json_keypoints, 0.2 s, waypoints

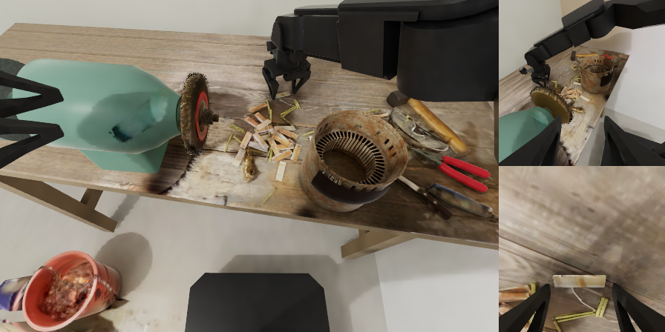R 715 -67 16, -5 -2 -100, 36 -93 0, 63. L 365 220 303, 37 -88 -29, -93 -37 -5, 45. Base. Camera 217 26 458, 50 1 -87, 0 -100 -1
{"right": {"points": [721.2, -64.5, 136.1, 699.7, -28.1, 16.3, 729.7, -105.8, 16.3]}, "left": {"points": [320.9, 325.9, 338.8, 334.7, 208.0, 301.9, 394.8, 231.9, 304.8]}, "base": [0.0, 0.0, 0.000]}

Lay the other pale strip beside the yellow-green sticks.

{"right": {"points": [715.4, -59.9, 141.0, 693.0, -25.6, 21.1, 722.4, -101.6, 21.6]}, "left": {"points": [320.7, 326.0, 338.6, 334.8, 208.1, 301.9, 394.6, 232.0, 304.9]}}
